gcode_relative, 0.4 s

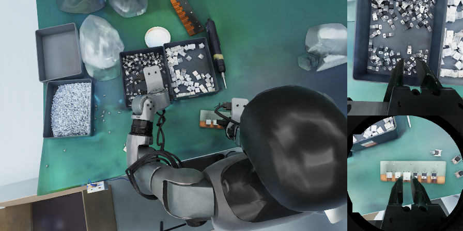R 175 -43 46, 46 -1 -89, -26 -96 -13, 14. L 330 166 30, 49 2 -87, 4 -100 0, 23. Camera 38 160 756, 26 -5 -96, -19 -98 0

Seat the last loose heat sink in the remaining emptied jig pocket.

T1 G91 G1 X-1.4 Y1.2 Z-4.5 A0.0 B0.0 C0.0 S0.0
T2 G91 G1 X0.0 Y0.0 Z0.0 A0.0 B0.0 C0.0 S22.1
